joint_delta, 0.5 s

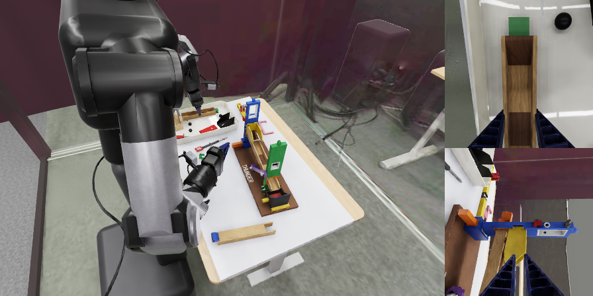R joints -1 -33 67 -84 136 42 -29, 250 -1 143, 70 70 -8, 7 5 100, 12. L joints -37 77 -83 -104 41 36 26, 255 358 36, 20 0 -98, -2 -100 0, 34. Camera -19 -605 821, 26 64 -72, 92 -38 0

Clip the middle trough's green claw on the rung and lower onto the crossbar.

R548490465483474530474499 L486543502447520515503466
